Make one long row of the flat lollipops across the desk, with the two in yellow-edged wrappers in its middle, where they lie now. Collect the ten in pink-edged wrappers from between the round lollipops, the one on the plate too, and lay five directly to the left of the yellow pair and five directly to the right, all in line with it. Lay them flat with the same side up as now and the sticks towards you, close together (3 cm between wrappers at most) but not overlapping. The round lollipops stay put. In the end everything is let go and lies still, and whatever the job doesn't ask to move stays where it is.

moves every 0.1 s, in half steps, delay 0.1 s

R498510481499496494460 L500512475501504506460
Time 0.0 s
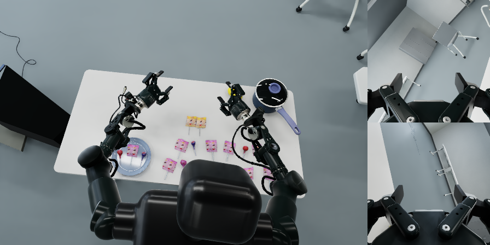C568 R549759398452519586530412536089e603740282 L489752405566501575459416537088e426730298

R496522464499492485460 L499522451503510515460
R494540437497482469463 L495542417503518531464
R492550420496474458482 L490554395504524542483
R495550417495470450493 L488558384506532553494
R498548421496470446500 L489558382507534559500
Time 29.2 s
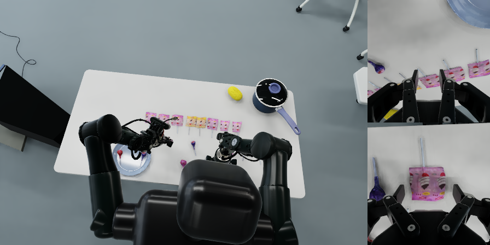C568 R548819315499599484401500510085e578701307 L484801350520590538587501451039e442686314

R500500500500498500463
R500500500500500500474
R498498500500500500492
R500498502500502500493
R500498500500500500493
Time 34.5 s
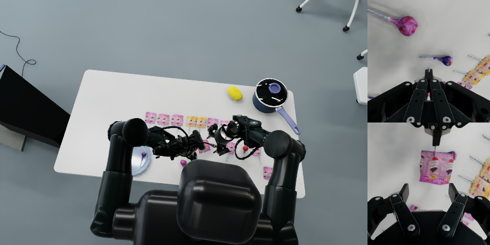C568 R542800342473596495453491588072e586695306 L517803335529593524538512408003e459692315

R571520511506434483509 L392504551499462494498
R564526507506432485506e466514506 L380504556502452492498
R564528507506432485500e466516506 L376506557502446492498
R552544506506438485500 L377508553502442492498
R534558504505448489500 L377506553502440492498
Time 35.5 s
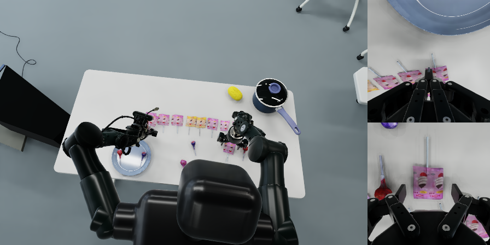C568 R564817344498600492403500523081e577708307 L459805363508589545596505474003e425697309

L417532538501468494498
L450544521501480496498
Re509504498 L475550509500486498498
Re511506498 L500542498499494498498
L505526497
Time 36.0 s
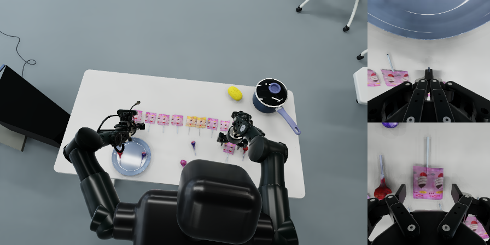C568 R563817344498600492403500522081e577708307 L444815371500588548600502496003e423705307

L506512499
L506506499
L506502501
L506500501
L504500501
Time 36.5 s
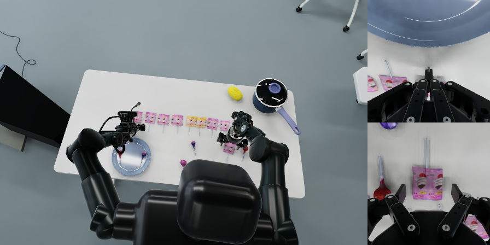C568 R564817344498600492403500523081e578709307 L444816371500588548600502496003e424707308

hold
hold
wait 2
R500504500
R500510500
R500508502
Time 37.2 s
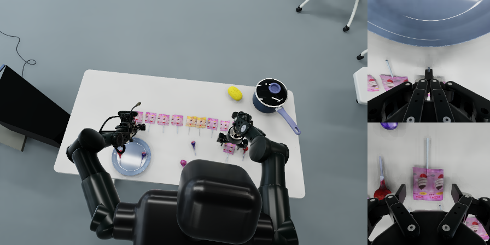C568 R564817344499600492403500523081e578709306 L444816371500588548600502496003e424707308

R498506501
R498504501500500500461 L500500500500500500538
R498502500500500500461 L500500500500500500538
R496500499500498500473 L500500500500500500528
R496500501500498500492 L500500500500500500509
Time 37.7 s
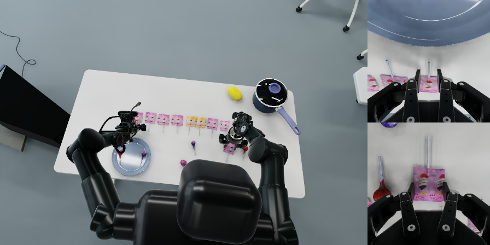C568 R564818344499600492403501523051e578711306 L444816371500588548600502496038e424707308

R496500501500500500493
R496500501500500500493
R498500500500500500493
hold
R500482500 L500482498
R500466500 L500462498
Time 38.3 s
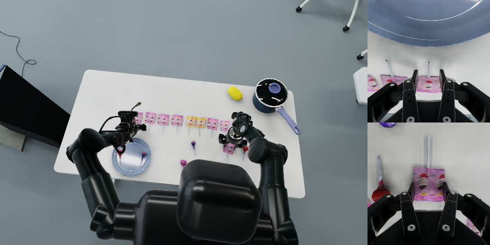C568 R564818344499600492403501522051e578710306 L445816370500588548600502496039e424707307

R497448505 L504442501
R488440506 L508432500
R491460504 L508456502
R499484506 L499482504
R501496502 L496498499
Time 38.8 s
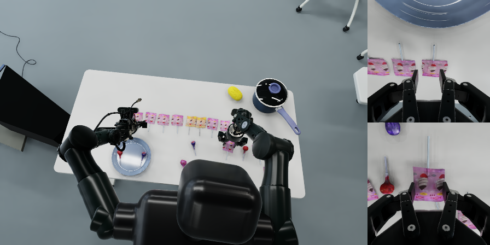C568 R562809344499600492403501522051e579700307 L447805370501588548600501496039e421698307

L496498499
L496498501
L496498501
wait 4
R474492496499516504490 L524494487500508500500
R448484492496534507490 L550490473500516502500
R438486492493550511490 L583482460499534504500
R440490492493562513490 L604476450497546505500
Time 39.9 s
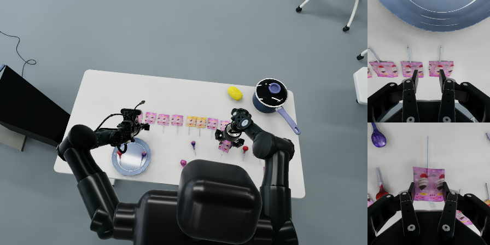C568 R554806344491599491411496545051e579699307 L455803365505588547599503484039e422696308

R443494491492564515490 L618474445496556507500
R449496490492566515490 L618474445498564508500
R447498490492566515490e509488498 L616476443496568507500
R444500487492566515490e506490499 L614476443496570507500
R451500491494550509490 L616474445498568508500
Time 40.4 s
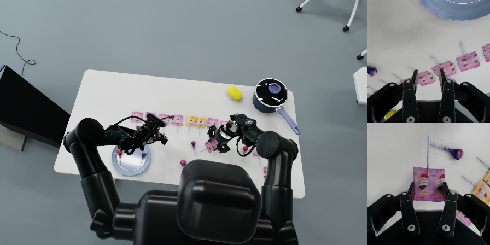C568 R539804342473596496456491589051e581698307 L483796350523591536574508433039e432689311

R455498489496534507490 L614474443498566508500
R475500494499516504490 L616476443496562507500
R493502494 L616478445496556507500
L605494457499544504500
L595510465501532502500
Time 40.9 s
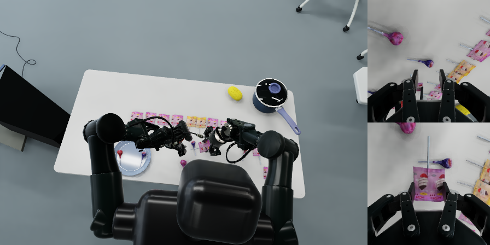C568 R533804341469595499470491595051e582697307 L508792338530593520535509407039e446684314

L562534482500516502500
L538548495500508500500
L516544500e509550506
L511532496e499542504
L509516498498498500460
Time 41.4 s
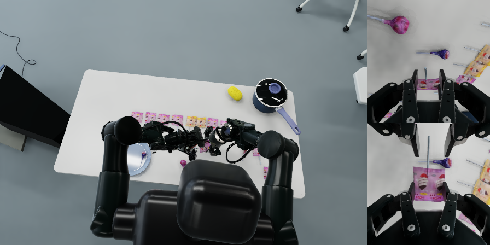C568 R533804341469595499470491595051e582697307 L520800336531593518524510404039e456692316

L505506497498500500460
L505500495498502500474
L502500499500500500494
hold
hold
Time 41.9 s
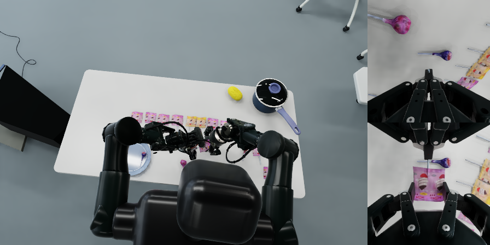C568 R533804342469595500471491595051e582697307 L520801335531593517525509404003e456694316

hold
hold
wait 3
R500500500500500500518
R500500500500500500518
R500500500500500500513
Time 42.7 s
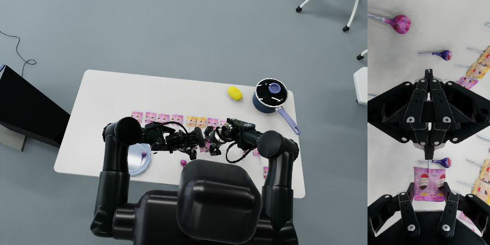C568 R533804341469595499471491595059e582697307 L520801336531593517525510404003e456694316

hold
hold
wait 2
R519476498500496500500
R536454496502492499500
R583468495513472489500 L473502510500498500498
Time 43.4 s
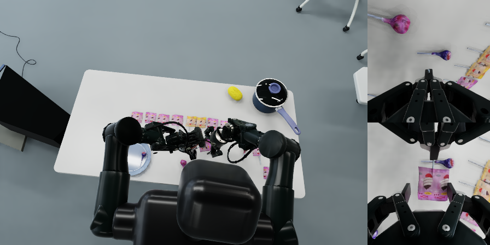C568 R536800340469595498467492594067e584694306 L520801336531593517525510404003e454694316

R618494487520452484500 L446504520500494498498
R623508482523442481473 L409506536502480499498e423504496
R613508481525438479473 L390506542503472497498e408504491
R603508481523438479483 L378508545503464495498
R601508483523438481500 L374508546504460493498
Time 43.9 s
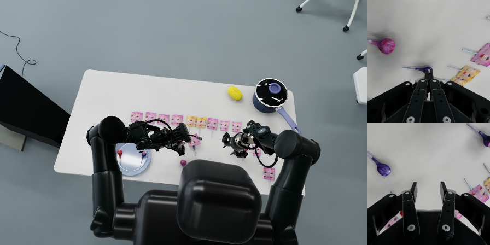C568 R565802335487599507421485559041e593685302 L500802344531592525541511409003e440694314

R601508483523436481500 L375508544504454493498
R603508481523438479500 L375508544504452493498
R604510479523440481500 L377508541504452493498
R606512478523442481500 L373510542504448493498
R591526480518458486500 L373510544504448493498
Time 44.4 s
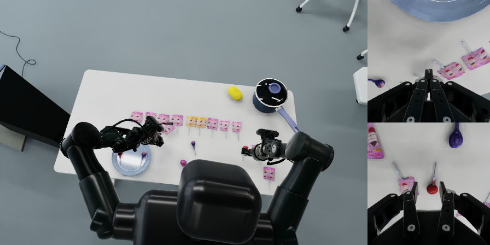C568 R592805330496597525400496500041e599683299 L470803355525588540575508435003e422696307

R570540482511470490500e534538494 L375508544504450493498
R542544489506482493500e523542499 L377506543506452493498
R520542494503496497500 L375508543506454493498
R504524499 L380510540504460493498
R500508500 L384512539503464495498
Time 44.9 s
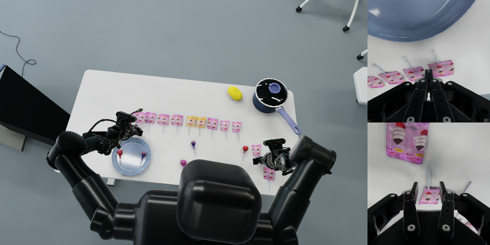C568 R601814327497596529401502485041e604689298 L441805367513585552595504470003e413700301

R499500504 L406526531503472497498
R499498506 L424538525503478497498
R499498506 L458546511500486498498
R499498506 L483548502500490500498
L500536498
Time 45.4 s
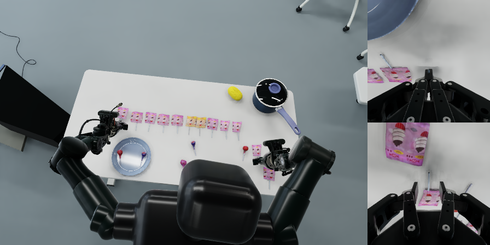C568 R601814327497596529401502485041e604690298 L424812373505583555599502488003e412707299

L501522496
L500508500
hold
hold
hold
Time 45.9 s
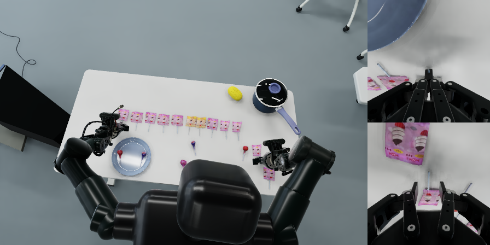C568 R601814327497595530401502485041e603690298 L425816372505583555599502489003e414710300

hold
R500510500
R500518498
R499520496
R499514496
R500508498500500502460 L500500500500500500538
R501504496500500502460 L500500500500500500538
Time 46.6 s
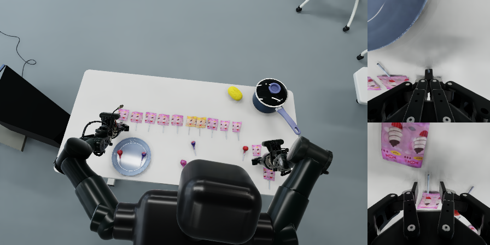C568 R601817328497595530401501484028e603692299 L425816372505583555599502489011e414710300

R503502497500500500473 L500500500500500500528
R503502497500500500492 L500500500500500500509
R503502497
R503502495
hold
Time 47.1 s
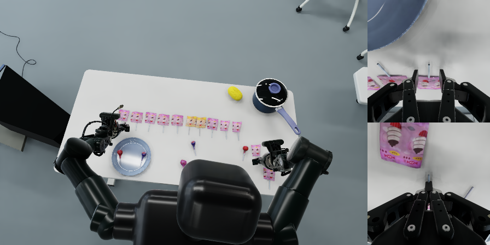C568 R601817328496595530401501484002e603691299 L425816372505583555599502489039e413709300

hold
R500484498 L500482500
R500466498 L500462500
R500448510 L500442500
R498440518 L505432497
R498462518 L503456497
R498486510 L498482501
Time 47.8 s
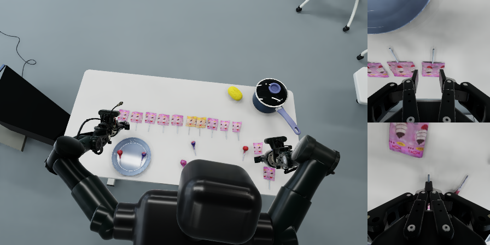C568 R601807329496595530401501484002e604684297 L427805372505583555599501489039e410702298

L494498499
L496500499
L496500499
L496498501
L496498501
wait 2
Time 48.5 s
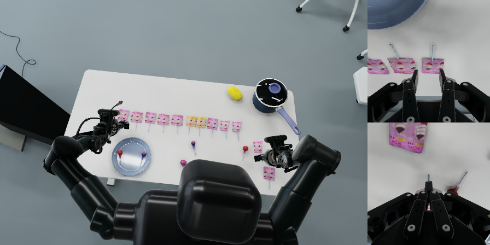C568 R601807329496595530401501484002e603684297 L426805371505583555599501489039e410700298

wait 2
R492496527 L514480491496500499500
R484492552500504500499 L527462482492500500500
R470494592502506500499 L545434474479498501500
R464500611502510500499 L557416466467496502500
R463514606502508500499 L565406476465498500500
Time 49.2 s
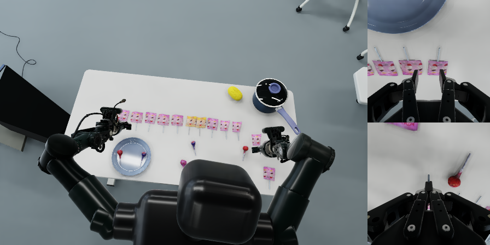C568 R598806342498596529401501490002e600686299 L432797365502590543600502491039e410693298

R468526591502508499499 L560412479467500500500
R477542556500506500499 L551426483475500502500
R482552531500502500499 L546438486483500502500
R492546508 L535456490492500500500
R492534500 L528466494498502500500
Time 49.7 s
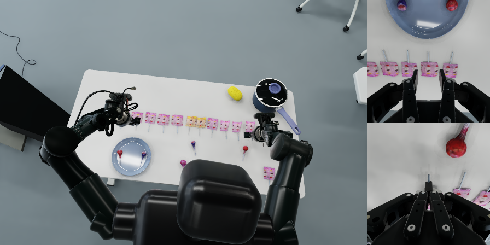C568 R593815358501595530400502495002e592699304 L444778358500598519600501493039e415681300

R494518499 L515484495e518472504
R494506501 L508494500e516478504
R493502503 L502498500
R493502503 L506498501
R494502501 L504500499
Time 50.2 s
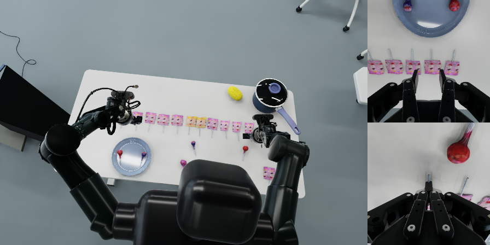C568 R593817358501595530400502495002e592702304 L446775358500598519600501492039e417677301

R496500501 L504500499
hold
hold
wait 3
R500500500500500500539 L490502506
R500500500500500500539 L479506511502500500500
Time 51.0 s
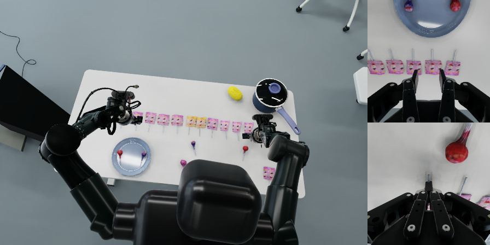C568 R592817358500595530400502495011e592700304 L446775358501598518600500492039e416677300

R502470492500502500529 L465508518520500501500
R504442484500502500510 L461510519535498498500
R521440445502506500500 L463510510532498495500e461498464
R537454402502508499500 L468510507524498495500e473500473
R543478370498510500500 L473504508513498499500
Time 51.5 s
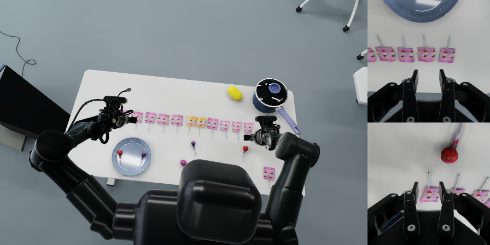C568 R594808350500595531400501498040e596691302 L439777363502592540600501492039e411678295

R540488372500512500500 L478504505
R541496368498512500500e564474455 L485504503
R539498367498512501500e565484452 L489502502
R540500372498514501500 L494502499
R537500375498512500500 L496500499
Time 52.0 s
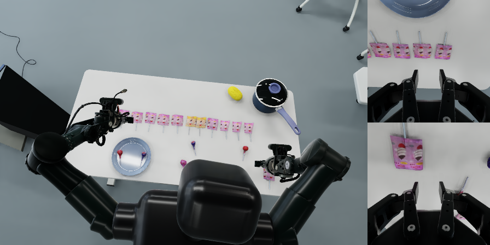C568 R605806314504595530400501507040e610683292 L436778364503590543600500492039e409678294

R528516400498508500500 L496500499
R524532417498506501500 L496500499
R516538450
R509540469
R502524492e514526491
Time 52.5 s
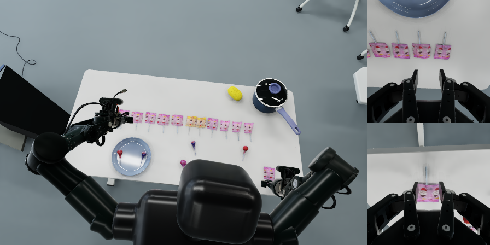C568 R609813298504595530401501511040e616688288 L436778364503590543600501493039e409678294

R501510494e513510489
R505502497
R504500499
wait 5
R500508500
R500518500500502498500
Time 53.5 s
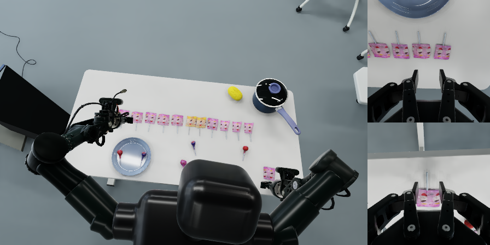C568 R609814298504595530401501511040e618691287 L436778364502590543600501493039e409678293

R499518498
R497514495
R500508498500500500460e511506490
R500504498500500502460e511502490
R501500496498502501474
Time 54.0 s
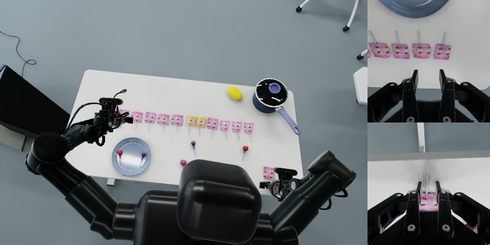C568 R609817298505595530401502511017e618694287 L436778364502590543600501493039e409678293

R501500496498500500493
hold
hold
hold
R499484498
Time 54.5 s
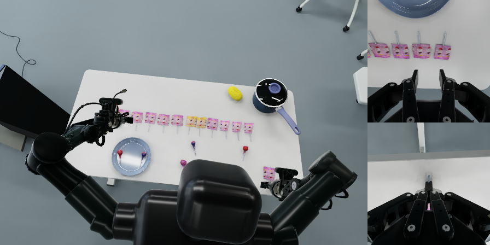C568 R610817298505595530401502512002e619692286 L436778364502590543600501493039e409678293

R499466498
R500450510
R499442520e512442468
R500462518e510464474
R501486513
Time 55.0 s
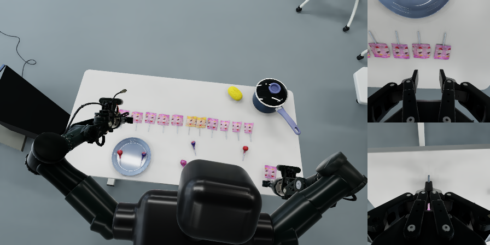C568 R609808299505596529401502511002e620684283 L436778364502590543600501493039e409678294

hold
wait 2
R499496529 L516498492494500501500
R498492559 L533494481485500503500
R494492603 L548488480471504501500
R494496624 L549486483458504503500
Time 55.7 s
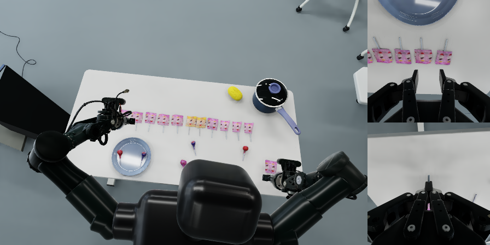C568 R609807309505596528401502513002e617683285 L440778359501595530600501493039e412677296

R492496638 L539484493475502502500
R493498634502496499499 L535488498494502501500
R492500632 L517496496e523482507
R490504629 L511498498e523482507
R492516613502496500499e467558535 L504496501
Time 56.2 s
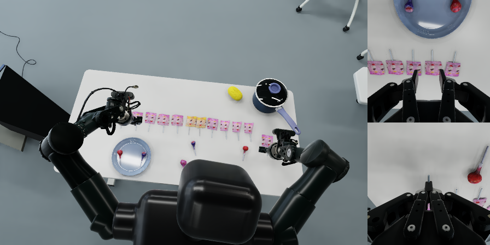C568 R608806343505596529401502512002e608689294 L446776357500598518600501492039e419675301

R492528597e468570530 L506498501
R497544557 L504500501
R495554530
R495546505 Le515490506
R494532499 Le516488504
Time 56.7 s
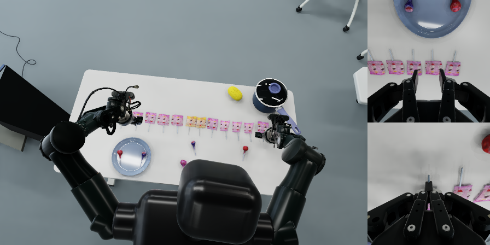C568 R608815357505595530401502510002e602702300 L447776357501598518600500492039e421673301

R496514501 L500496502
R496506499
R496502501
R496502501
R496500501
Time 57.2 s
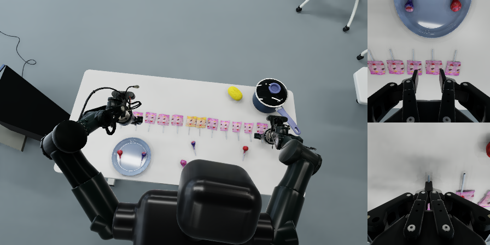C568 R608817357505595530401502510002e601704300 L446775357500598518600501492039e422672302

R496500501
R496500501
hold
hold
hold
